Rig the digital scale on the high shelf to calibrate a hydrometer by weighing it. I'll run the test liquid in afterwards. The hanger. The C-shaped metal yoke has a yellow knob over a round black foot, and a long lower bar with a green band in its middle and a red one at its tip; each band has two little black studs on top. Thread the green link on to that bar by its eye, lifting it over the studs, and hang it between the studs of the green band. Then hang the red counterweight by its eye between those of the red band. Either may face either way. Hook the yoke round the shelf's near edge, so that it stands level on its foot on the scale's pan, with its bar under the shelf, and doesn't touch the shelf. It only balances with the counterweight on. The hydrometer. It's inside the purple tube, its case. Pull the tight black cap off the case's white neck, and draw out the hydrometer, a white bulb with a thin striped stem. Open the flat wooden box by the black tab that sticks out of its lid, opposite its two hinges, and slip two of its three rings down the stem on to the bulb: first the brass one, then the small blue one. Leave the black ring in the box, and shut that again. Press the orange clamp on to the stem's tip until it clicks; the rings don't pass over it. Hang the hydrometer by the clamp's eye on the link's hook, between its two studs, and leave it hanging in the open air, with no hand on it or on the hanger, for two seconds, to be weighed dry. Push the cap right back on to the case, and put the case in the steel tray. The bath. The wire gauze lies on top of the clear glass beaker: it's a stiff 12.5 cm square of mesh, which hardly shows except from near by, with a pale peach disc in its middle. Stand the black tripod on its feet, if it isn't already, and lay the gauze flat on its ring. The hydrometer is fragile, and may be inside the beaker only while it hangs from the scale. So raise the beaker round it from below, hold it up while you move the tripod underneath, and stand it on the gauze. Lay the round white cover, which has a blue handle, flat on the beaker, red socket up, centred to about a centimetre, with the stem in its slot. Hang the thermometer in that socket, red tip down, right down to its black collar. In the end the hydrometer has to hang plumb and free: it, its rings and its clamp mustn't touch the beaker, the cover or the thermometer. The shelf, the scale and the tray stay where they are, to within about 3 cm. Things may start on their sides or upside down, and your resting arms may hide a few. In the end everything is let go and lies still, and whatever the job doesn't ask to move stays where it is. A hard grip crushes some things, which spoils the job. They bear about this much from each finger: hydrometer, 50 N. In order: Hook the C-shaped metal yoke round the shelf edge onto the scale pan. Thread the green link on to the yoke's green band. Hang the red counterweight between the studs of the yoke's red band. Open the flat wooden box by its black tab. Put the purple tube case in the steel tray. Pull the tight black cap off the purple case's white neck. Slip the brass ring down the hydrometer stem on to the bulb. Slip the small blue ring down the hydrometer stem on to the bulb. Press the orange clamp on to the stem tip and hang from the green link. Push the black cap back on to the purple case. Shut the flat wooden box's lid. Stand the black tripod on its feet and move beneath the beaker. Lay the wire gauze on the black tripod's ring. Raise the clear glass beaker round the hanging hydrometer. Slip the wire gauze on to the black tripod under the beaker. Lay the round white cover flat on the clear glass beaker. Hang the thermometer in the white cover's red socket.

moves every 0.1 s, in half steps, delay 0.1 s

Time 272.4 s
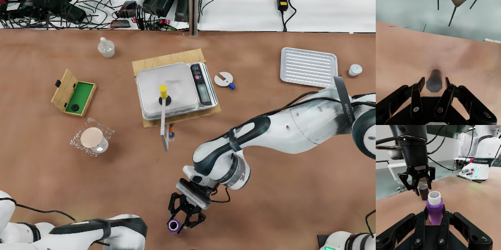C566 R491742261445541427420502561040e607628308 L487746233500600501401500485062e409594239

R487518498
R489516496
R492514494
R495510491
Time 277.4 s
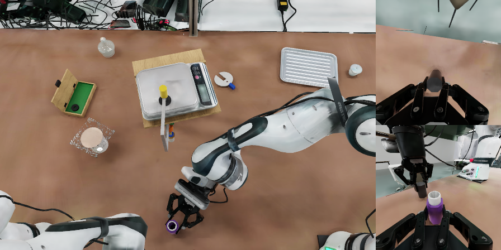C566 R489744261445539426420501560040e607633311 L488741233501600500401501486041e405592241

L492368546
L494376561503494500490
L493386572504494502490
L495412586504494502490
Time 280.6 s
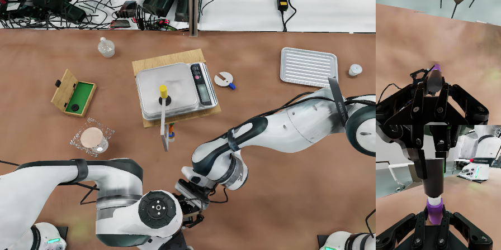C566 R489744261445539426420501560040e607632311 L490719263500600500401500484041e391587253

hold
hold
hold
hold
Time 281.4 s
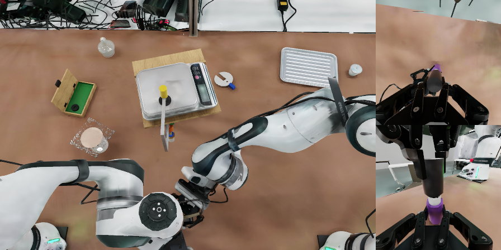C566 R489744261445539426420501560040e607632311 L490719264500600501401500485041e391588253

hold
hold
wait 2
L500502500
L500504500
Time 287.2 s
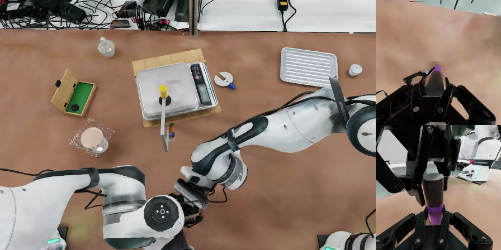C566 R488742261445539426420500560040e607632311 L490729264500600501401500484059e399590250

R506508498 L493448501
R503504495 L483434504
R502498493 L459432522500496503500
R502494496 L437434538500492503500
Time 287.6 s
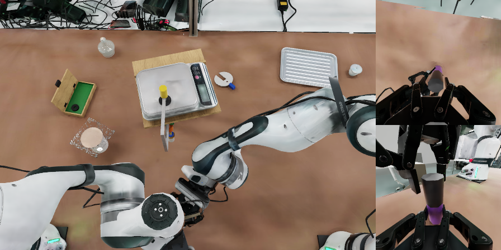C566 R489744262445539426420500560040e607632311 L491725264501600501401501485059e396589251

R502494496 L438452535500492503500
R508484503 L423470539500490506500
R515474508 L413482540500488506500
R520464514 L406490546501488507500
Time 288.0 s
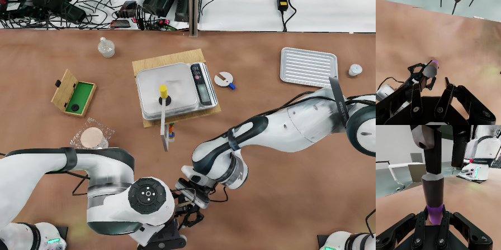C566 R489744262445539426420501560040e607632311 L486717269501600500401501483059e385587256

R520468514 L426492534500490506500
R535458523502506499490 L425490535500488506500
R549452527500510497490 L422486538500488506500
R560442530500514497490 L411486547499486508500
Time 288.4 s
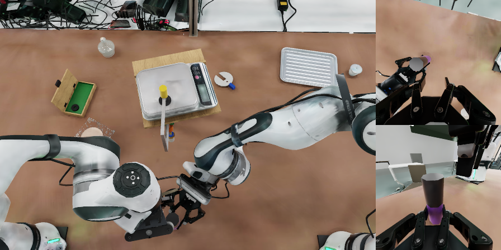C566 R490741265445539426420500560040e609630310 L476716276499600499402498479059e377586259

R553450526500514497490 L425486538500488506500
R563448531502516496490 L424484541498486507500e433504505
R568450534502518496490 L423482542498486507500e435506500
R576446540502520496490 L415482549498484510500
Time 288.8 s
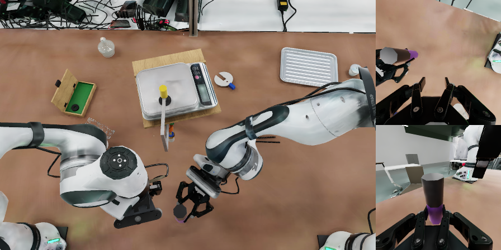C566 R497734271440539430425502566040e618622309 L465714284496600497404495472059e368587262

R567454532503516497490 L430484541499490508500
R571454537505514496490 L429480543498490510490
R571454540505516496490 L425478545496488511490
R573452546506518495490e564424433 L419478553495486512491
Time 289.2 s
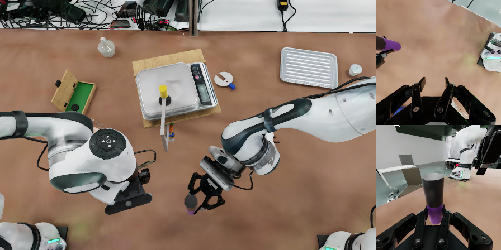C566 R506728277435540436431504572040e627614305 L456713290492600495407490465055e362587261

R564458538505514496490e552436437 L432480547496488511500
R566460541505514493490 L432476553495488510496
R566462544502514490490 L432472556496486511500
R568458552502516487490 L425470564495484512500
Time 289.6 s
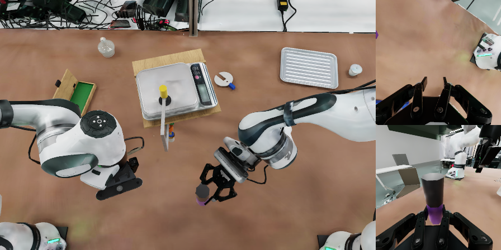C566 R515723284431542441437504577040e635606298 L446711297488599490410485458047e357588261

R556464544504512489490 L436472554496488511500
R559466547504512486490 L436470557495486512500
R558470550504512483490 L434470559493484514500
R564468556504514483490 L430468565492480515500
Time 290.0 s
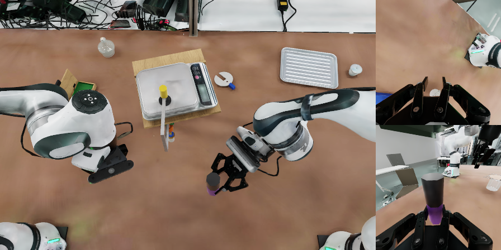C566 R523719292429545445442507581040e638599289 L437708305484598485415479452045e355589261

R554474548505512485490 L441472558495484512500
R557476551504510483490 L441474561495482512500
R558478556504510480490 L440474562493482514500
R562476563504510480490 L435474569492478515500
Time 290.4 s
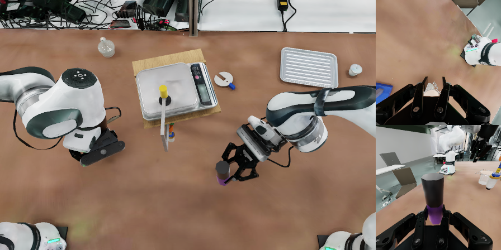C566 R531715300429549449447510584040e637593278 L429704313483596479421474444045e353589261

R551482554506508482490 L446478560493482514500
R552482561507506481490 L447480564492482512500
R553480565506506479490 L448480563490480513500e559488508
R556476575506504476490 L445478568488476513500e570488511
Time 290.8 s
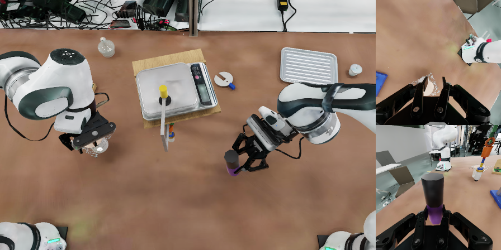C566 R540713308430554453453514587040e633590269 L421701321483595474428470438045e354589261

R546476566506502482490 L454482557489480512500
R548476572506504482490 L456484559488480510500
R554476575506504482490 L457484560488478508500
R560476583506504479490 L454480566488474508500
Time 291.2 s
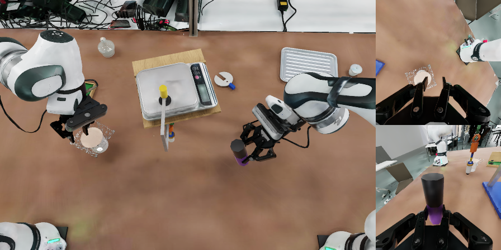C566 R547711316434562456457517589040e630589265 L414699329484593467436465432045e359588262

R550476571504502483490 L459482556490478506500
R548476575504502483490 L460482558490478506500
R551478578504502480490 L461484557490478503500
R554478585504502480490 L458484562488476502500
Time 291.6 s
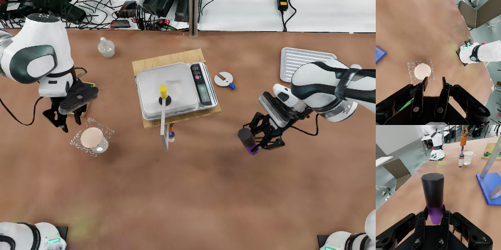C566 R555710326440569459461519590040e631589265 L407697337489592462444463426045e364588265

R541478576504502486490 L464488554490482503500
R541480578502502487490 L463490555491482502500
R540484581502502487490 L467490554491482502500
R545486590503504485490 L466490555492480499500
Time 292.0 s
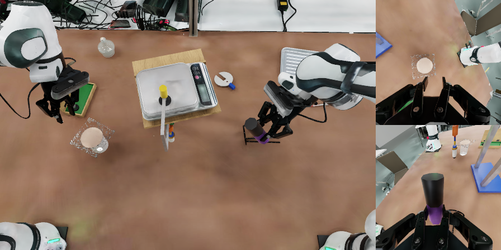C566 R564709335449577462465521591040e633589267 L402695344497591458450462422045e371588267

R531486579501504492490 L469492547493484501500
R529490583502502490490 L468494549493486501500
R530494585504502489490 L469494550493484498500
R537496592504502486490 L469494553493484495500
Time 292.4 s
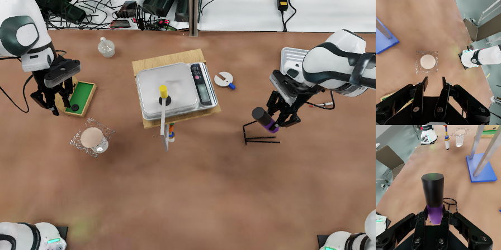C566 R572708345456583465469523592040e638591271 L398695351505589456456462419045e379589271

R522496576502502490490 L471496543494488500500
R525498579504502489490 L470500544495488497500
R530502582504500486490 L472500547493486495500
R533502582504500486490 L472500547494484492500
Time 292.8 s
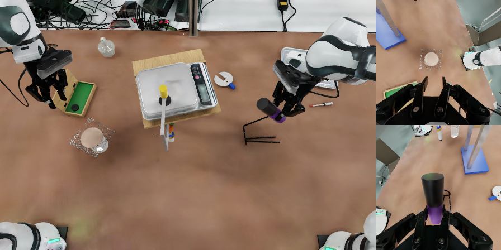C566 R578708353462586467472523593040e642592276 L394694356511589455460463416045e385591275

R537504587504500486490 L468504551495484491500e539534561
R534506584504502486490 L469506550495486491500
R531508579502502487490 L477508544495488491500
R524510571502502490490 L481506537494492492500
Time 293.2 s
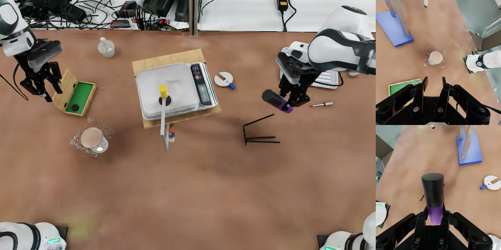C566 R586708364472591471476523594040e644595281 L389694363523587457465466413045e389594282

R518510561502500490490 L486506530495494494500
R514510554502500493490 L491506526495496497500
R511508546500500494490 L494506521495496497500
R508508540502500496490 L497506515494496500500
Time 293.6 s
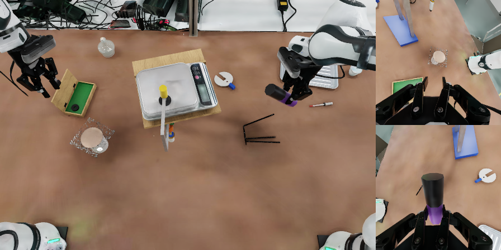C566 R591709370477593472478523595040e646597285 L386695367529586457467467411045e390597287

R507508539502498496490 L497506515494498500500
R506508537 L498506513496498498500
R503508534500498497490 L499504511
R502510533 L498504510494498500500
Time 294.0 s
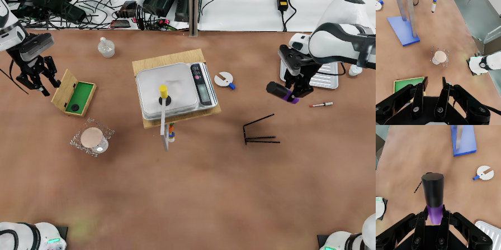C566 R592709373479594473478522595040e646598287 L385695369531585458468468411045e391598289

R503510531500500497490 L499504508494498500500
R501510528 L499504508494498500500
R499510527 L501506507
R497508524 L501506504
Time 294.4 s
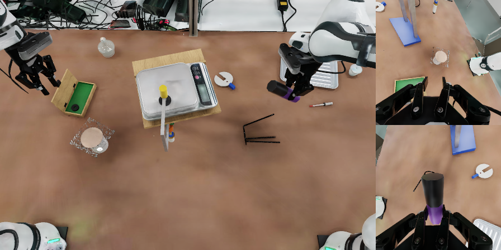C566 R593709374481594473479522595040e646599288 L385695370532585458469468411045e391598290

R497508524 L501506504
R497508521 L503506503
R497510521 L503504503
R497510521 L503504503
R497510521 L503504503
R497510521 L503504503
R497510521 L503504503
R496508520 L503506503
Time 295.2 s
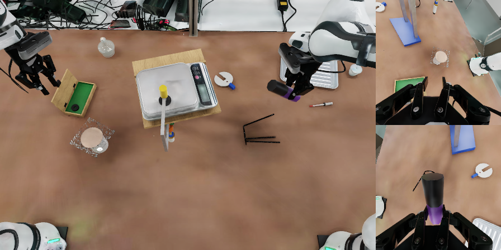C566 R594709375481595474479522595040e646599288 L385695370533585458469467411045e391599291

R495506515 L501506504
R497502508 L500504503
hold
hold
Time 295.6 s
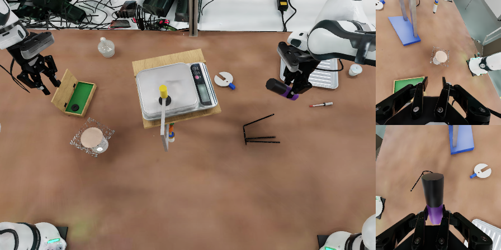C566 R593711377480594473479523595040e647601291 L385696371532584456469466411045e392600292

hold
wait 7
R508502506502500496490 L497500503502498496500
R516506513503502495490 L492502506502496493500
R533516532505504488490 L477510522505490488500
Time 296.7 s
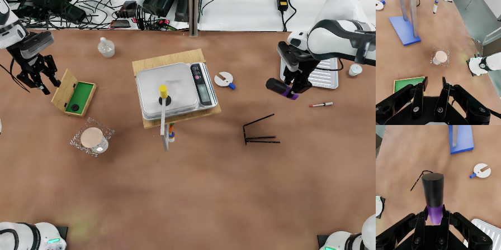C566 R593711378481594473479523595040e647602291 L385696371532584456469466411045e392600293

R548526551508504485490 L463518534509486482500
R539524546508504488490 L465520530507488486500
R537530555507504489490 L459528538508490485500
R539538561508506488490 L459532548510490481500
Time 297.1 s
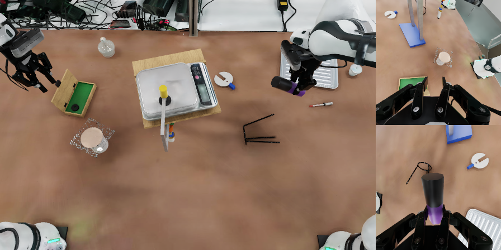C566 R601712383489597477482521596040e647602293 L381696374543582462472472408045e389601295

R536538564508506488490 L465532548509492482500
R540544568508506488490 L458538552509494479500
R544546573510506487490 L455540552509496477500
R537544568510504487490 L459538548509498479500
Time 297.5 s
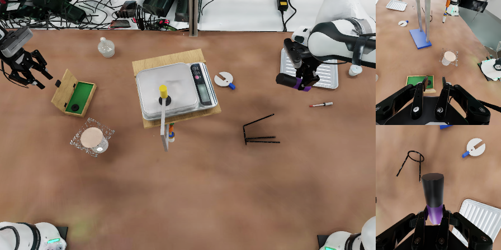C566 R608715389497598480486519597040e647605296 L376699380553579469474480405045e386604300

R540544571510504487490 L459540548507498478500
R544546573510504487490 L461542549505498475500
R539542567510504487490 L467538544505500478500
R543544571510506487490 L464542541502500475500
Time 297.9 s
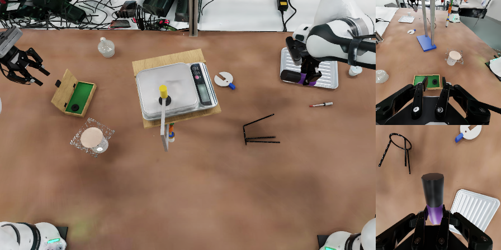C566 R617720399507599485491515598040e646610301 L370704388566571475474490404045e379612309

R545546575511506485490 L464546541501500473500
R539542567510504487490 L470542536500500476500
R543546569510504487490 L469544534499500474500e431576548
R545548572508504485490 L470546533499500474500
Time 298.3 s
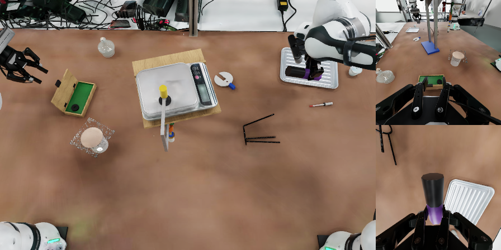C566 R624723407515598489494512599040e646614305 L367707392575562478475496403045e372620316

R541544567510504487490 L476540528498500476500
R544548570510504487490 L477540525496498477500
R548550572510504484490 L478542521495498475500
R543546566508504485490 L484538519496498480500
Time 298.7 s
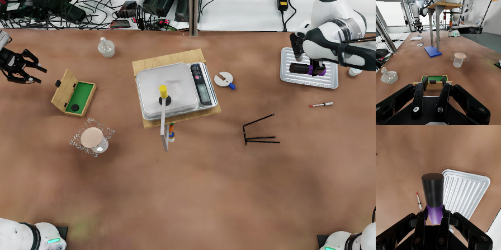C566 R633728416525597494498507600040e644621311 L363712397584550479476500403045e362630321

R546548569508504485490 L486538517493498480500
R548550572510504484490 L486538514493498480500
R545546565508504485490 L489534512493498482500
R542556559507504486490 L489534512491498484500
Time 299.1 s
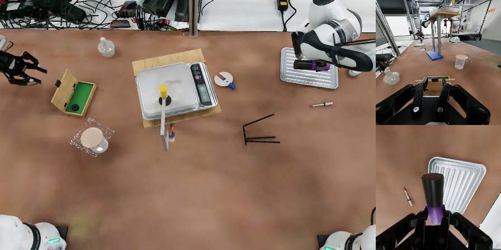C566 R641732425534594498501502600040e642628315 L361716399590539480478503403045e354640324

R537562553505504488490 L491532511490498485500
R527554540503502492490 L495524510489498491500
R516558528 L497522508489498493500
R508558519 L498518507489498496500
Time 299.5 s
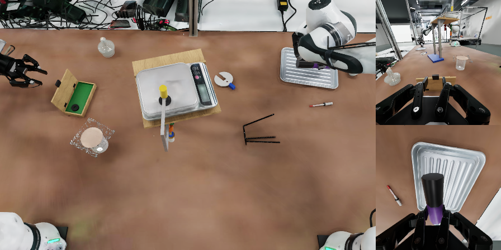C566 R646737431539592500503499600040e641635319 L359719399593531481478504402045e349647324

R506556513500500497490 L500516506489498496500
R503552510 L500514506490498498500
R501548510 L500514506490498498500
R499544508 L500514503490496498500
